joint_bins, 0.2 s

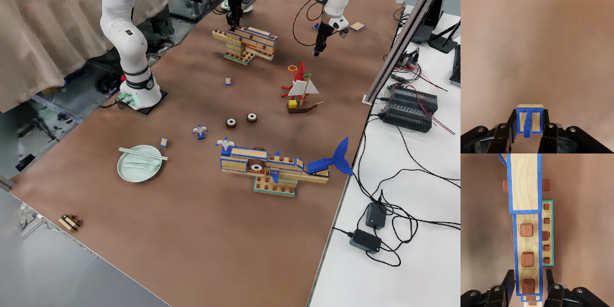R joints 68 14 0 -118 0 131 71, 213 19 173, 0 0 -100, -5 -100 0, 42. L joints -29 54 -1 -65 -2 113 -51, 645 156 79, -10 0 -100, 39 -92 -4, 31. Camera 838 -1160 901, -28 50 -82, 88 48 -1

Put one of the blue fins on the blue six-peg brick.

128 128 128 128 128 128 128 123 132 127 126 137 115 103 112 1
